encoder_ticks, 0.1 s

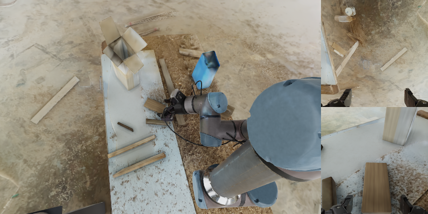R joints 80 -79 153 -184 -55 -236, 405 -161 43, 38 51 -77, 80 -60 0, 79. L joints 72 -126 113 -104 -82 -16, 378 432 433, 47 -1 -88, 0 100 -1, 88. Camera 73 -13 773, 41 -17 -89, -21 -97 9
2954,1146,3786,-51,1425,-634,79,2862,616,3328,870,1115,1864,88

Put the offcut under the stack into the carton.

2963,1170,3782,-78,1423,-623,79,2862,616,3328,870,1115,1864,88
